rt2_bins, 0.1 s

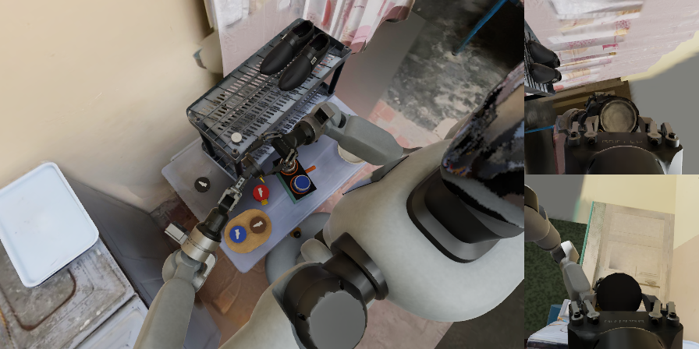R 292 113 482, -6 95 31, 99 2 14, 70. L 291 138 481, 30 -92 24, -26 16 95, 60. Camera 88 256 1091, 27 -21 -94, -62 -79 0

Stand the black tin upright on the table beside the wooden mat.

0 128 128 128 128 128 128 36 128 128 128 128 128 128 131
